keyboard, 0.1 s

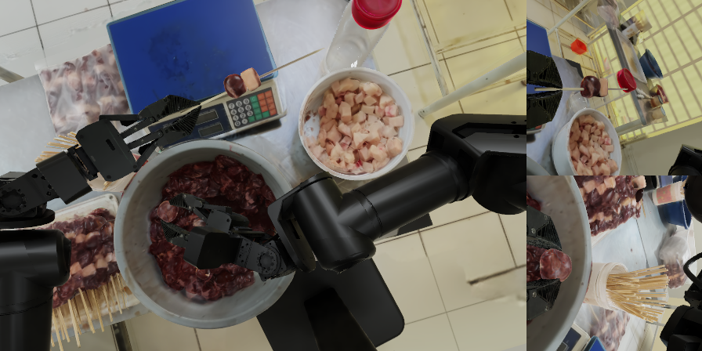R -193 561 -33, -85 48 24, 27 -1 96, 31. L -119 448 140, 77 35 54, 38 42 -82, 3. Camera 735, -2 100 7, 100 2 0

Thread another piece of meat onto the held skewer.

R> d22 r4 w14 i1 q2 x3 L> x3
